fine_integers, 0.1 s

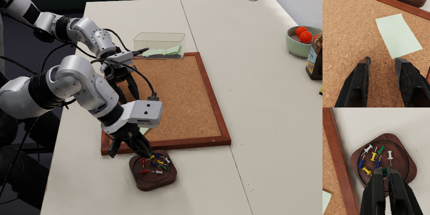R 384 -257 59, 55 -12 -83, -25 -97 -3, 5. L 353 -59 40, 41 -71 -58, -86 -51 2, 28. Camera 379 -729 571, 6 77 -64, 100 -8 -1
38427,-25689,5929,29368,-3895,8995,550,35336,-5884,4017,21245,-11936,10881,2846

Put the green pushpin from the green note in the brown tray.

38055,-27388,4931,29165,-4840,7837,188,36585,-3882,7837,20733,-11787,11531,3600
